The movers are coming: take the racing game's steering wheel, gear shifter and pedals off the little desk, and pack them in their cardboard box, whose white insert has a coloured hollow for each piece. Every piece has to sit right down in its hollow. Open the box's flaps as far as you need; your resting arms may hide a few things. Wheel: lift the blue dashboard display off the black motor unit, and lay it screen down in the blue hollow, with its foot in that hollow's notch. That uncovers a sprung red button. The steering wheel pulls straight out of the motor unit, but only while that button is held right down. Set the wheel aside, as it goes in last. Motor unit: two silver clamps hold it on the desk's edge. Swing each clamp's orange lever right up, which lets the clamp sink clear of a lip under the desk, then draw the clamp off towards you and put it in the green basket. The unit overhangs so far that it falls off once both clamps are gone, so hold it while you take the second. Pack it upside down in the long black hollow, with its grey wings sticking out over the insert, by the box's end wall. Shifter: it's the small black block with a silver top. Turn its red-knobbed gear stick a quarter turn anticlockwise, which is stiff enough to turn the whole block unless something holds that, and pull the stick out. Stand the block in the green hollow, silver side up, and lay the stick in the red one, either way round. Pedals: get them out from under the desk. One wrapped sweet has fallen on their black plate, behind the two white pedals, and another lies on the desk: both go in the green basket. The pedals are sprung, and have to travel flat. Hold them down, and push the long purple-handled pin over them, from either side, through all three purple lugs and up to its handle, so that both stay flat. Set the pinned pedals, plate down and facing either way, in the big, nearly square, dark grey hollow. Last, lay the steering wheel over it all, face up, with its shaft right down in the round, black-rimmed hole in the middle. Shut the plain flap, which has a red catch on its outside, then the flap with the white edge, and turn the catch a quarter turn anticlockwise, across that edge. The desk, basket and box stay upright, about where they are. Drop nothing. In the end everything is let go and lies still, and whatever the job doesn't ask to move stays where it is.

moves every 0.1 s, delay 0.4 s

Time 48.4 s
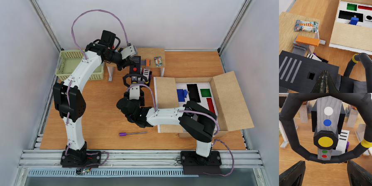C559 R495695379501527596600494501054 L497675403576562518524499403000

R502483498505504504500
R502483498505504504500
R502483498505504505500
R501483498505504505500
R501483498505504505500
R501483498505504505500
R502483498505504505500
R502483498505504504500
R501484499505503504500
R501485500504503504500
R501486500504503505500
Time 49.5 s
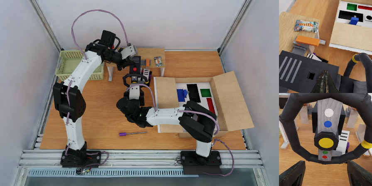C559 R495695379501527596600494501054 L497675403576562518524499403000

R501486499504503504500
R502487499504503504500
R502487499504502504500
R501487499504502504500
R501488499503502504500
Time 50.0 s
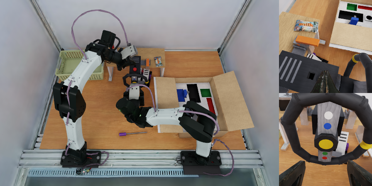C559 R495694379501526597600495500054 L497675403576562518524499403000

R502488499503502503500
R502488499503502503500
R502489499503502503500
R502489499503502503500
R502488499503502503500
